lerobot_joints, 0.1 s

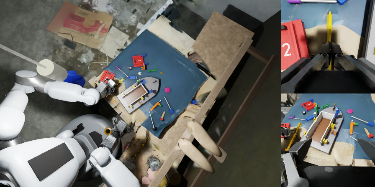R joints 21 55 -98 132 94 15 71, 390 -16 171, 71 29 -64, 37 -93 0, 98. L joints 48 -44 20 -109 -87 21 -65, 435 236 -4, 52 10 -85, 19 -98 0, 4. Camera 463 -40 1087, 8 11 -99, 81 -59 0
{"right_j1.pos": 20.8, "right_j2.pos": 54.8, "right_j3.pos": -98.2, "right_j4.pos": 132.4, "right_j5.pos": 93.8, "right_j6.pos": 15.4, "right_j7.pos": 70.7, "right_grip.pos": 100, "left_j1.pos": 48.4, "left_j2.pos": -43.7, "left_j3.pos": 20.3, "left_j4.pos": -109.3, "left_j5.pos": -86.9, "left_j6.pos": 21.5, "left_j7.pos": -64.7, "left_grip.pos": 5}

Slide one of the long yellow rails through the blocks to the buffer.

{"right_j1.pos": 20.8, "right_j2.pos": 54.8, "right_j3.pos": -98.2, "right_j4.pos": 132.4, "right_j5.pos": 93.8, "right_j6.pos": 15.4, "right_j7.pos": 70.7, "right_grip.pos": 100, "left_j1.pos": 48.0, "left_j2.pos": -42.1, "left_j3.pos": 19.0, "left_j4.pos": -113.6, "left_j5.pos": -89.9, "left_j6.pos": 23.1, "left_j7.pos": -67.7, "left_grip.pos": 0}
